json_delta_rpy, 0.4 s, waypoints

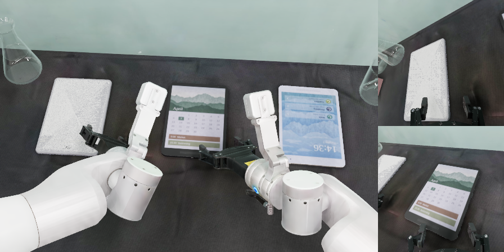R 590 -70 47, 72 43 -54, 38 -90 -21, 70. L 614 164 43, 74 34 -58, -4 -83 -55, 62. Camera 107 -13 840, 56 1 -83, 2 -100 0

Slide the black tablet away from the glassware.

{"right": {"position": {"x": -0.1, "y": 0.0, "z": 0.1}, "rotation": {"roll": 0.1, "pitch": 0.0, "yaw": 0.0}}, "left": {"position": {"x": 1.0, "y": -45.6, "z": 16.6}, "rotation": {"roll": -14.5, "pitch": 9.9, "yaw": 0.4}, "grip": 1.00}}
